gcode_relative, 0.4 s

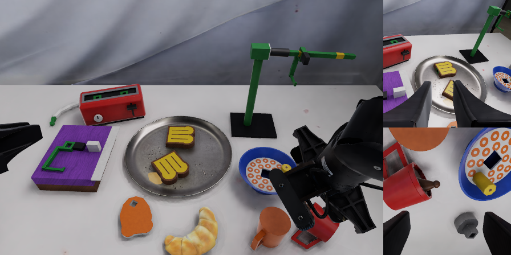R 271 -216 119, 38 -17 -91, 88 35 31, 71. L 282 233 244, 78 -53 -32, -48 -85 23, 20. Camera 17 -5 497, 73 0 -68, -1 -100 -1

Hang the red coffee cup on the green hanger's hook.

T1 G91 G1 X-31.2 Y-13.2 Z-16.1 A-7.5 B5.7 C14.7 S71.9
T2 G91 G1 X0.0 Y0.0 Z0.0 A0.0 B0.0 C0.0 S20.6
